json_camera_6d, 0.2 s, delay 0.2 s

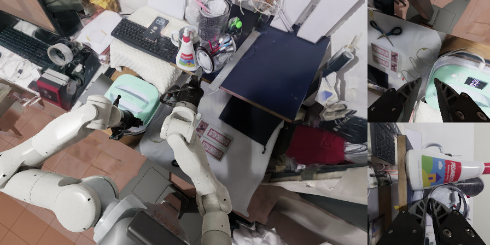R 66 -190 667, 31 -89 33, 4 -34 -94, 7. L -208 -1 815, 24 13 96, -95 -19 26, 28. Camera 966, 0 -30 -95
{"right": {"position": [0.066, -0.190, 0.667], "rotation": [-0.949, -0.307, 0.070, 0.039, -0.335, -0.941], "gripper": 0.007}, "left": {"position": [-0.208, -0.001, 0.815], "rotation": [-0.211, 0.975, -0.075, -0.948, -0.185, 0.259], "gripper": 0.028}}

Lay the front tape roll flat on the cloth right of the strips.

{"right": {"position": [0.067, -0.192, 0.655], "rotation": [-0.950, -0.305, 0.069, 0.036, -0.326, -0.945], "gripper": 0.000}, "left": {"position": [-0.208, -0.001, 0.815], "rotation": [-0.210, 0.975, -0.076, -0.948, -0.184, 0.259], "gripper": 0.028}}
